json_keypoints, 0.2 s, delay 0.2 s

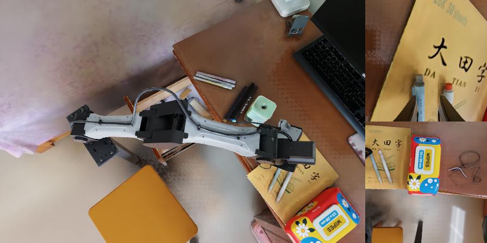R 275 -350 331, 52 0 -86, 2 -100 1, 98. L 450 -141 33, 42 -36 -83, 33 -79 52, 20. Camera 137 -5 786, 16 21 -96, 79 -61 0
{"right": {"points": [213.4, -350.2, 434.0, 274.1, -291.3, 330.5, 276.5, -409.2, 331.9]}, "left": {"points": [399.5, -97.7, 132.3, 457.3, -157.0, 43.1, 443.7, -125.1, 22.3]}}

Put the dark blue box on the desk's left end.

{"right": {"points": [213.4, -350.2, 434.1, 274.2, -291.1, 330.7, 276.6, -409.3, 332.1]}, "left": {"points": [393.5, -88.8, 200.3, 455.6, -156.3, 116.9, 434.7, -107.6, 84.9]}}
